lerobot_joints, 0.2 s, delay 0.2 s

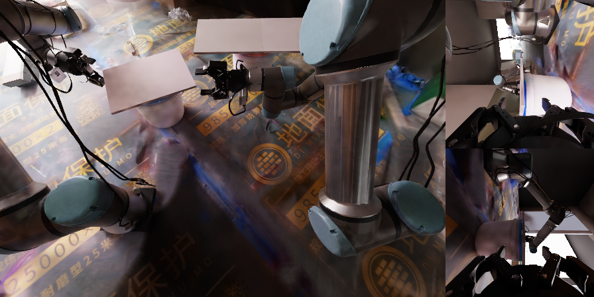R joints 106 -44 114 -238 -17 79, 403 141 196, 0 100 -6, 0 6 100, 88. L joints 112 -45 74 -29 -138 90, 453 497 194, -35 -94 0, 0 0 -100, 87. Camera -64 32 651, 43 3 -90, 2 -100 -2
{"right_j1.pos": 106.3, "right_j2.pos": -44.5, "right_j3.pos": 113.8, "right_j4.pos": -237.6, "right_j5.pos": -16.7, "right_j6.pos": 79.1, "right_grip.pos": 100, "left_j1.pos": 111.7, "left_j2.pos": -45.1, "left_j3.pos": 74.4, "left_j4.pos": -29.0, "left_j5.pos": -138.0, "left_j6.pos": 90.1, "left_grip.pos": 100}

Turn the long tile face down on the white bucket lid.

{"right_j1.pos": 108.3, "right_j2.pos": -43.9, "right_j3.pos": 111.9, "right_j4.pos": -237.5, "right_j5.pos": -18.6, "right_j6.pos": 80.4, "right_grip.pos": 100, "left_j1.pos": 110.5, "left_j2.pos": -46.8, "left_j3.pos": 77.2, "left_j4.pos": -30.3, "left_j5.pos": -139.0, "left_j6.pos": 90.1, "left_grip.pos": 100}
